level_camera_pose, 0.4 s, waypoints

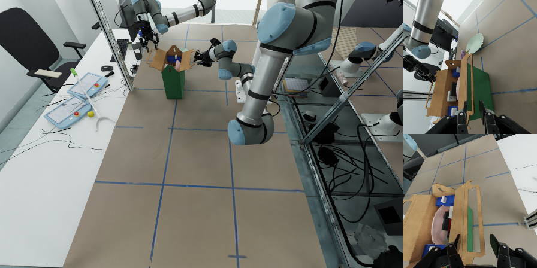R -345 701 1206, 22 83 -51, -96 28 5, 64. L -25 691 1059, -59 61 53, 70 71 -4, 29. Camera 996, 1 83 57, 100 -1 0
R414675551522583449404528505064 L494673515441561553570571496029

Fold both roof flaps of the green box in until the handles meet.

R414676550522583449404528505062 L490677518441561553570571496029
